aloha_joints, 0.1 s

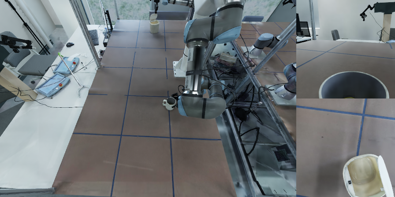R joints 94 -110 118 -97 136 -13, 345 -793 278, 4 3 -100, 16 -99 -2, 26. L joints 23 -85 -113 -28 -35 -188, 203 511 60, 91 32 -26, 33 -94 0, 81. Camera 376 1122 1023, 2 -57 -82, -100 -4 0
[0.395, -1.481, -1.967, -0.481, -0.616, -3.284, 0.92, 1.644, -1.928, 2.051, -1.701, 2.375, -0.219, 0.29]

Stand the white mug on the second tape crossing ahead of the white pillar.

[0.399, -1.475, -1.985, -0.472, -0.618, -3.289, 0.46, 1.644, -1.928, 2.051, -1.701, 2.375, -0.219, 0.30]
